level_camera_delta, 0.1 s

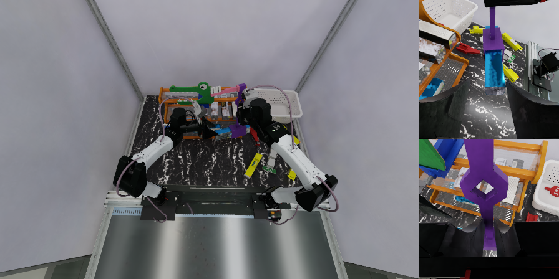R 136 642 504, -34 40 85, 94 6 34, 16. L 17 711 461, 97 13 21, 24 -26 -93, 64. Camera 975, -1 87 49, 100 1 0

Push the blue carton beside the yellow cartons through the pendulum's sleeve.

R511473507511506503484 L486488493501501499499
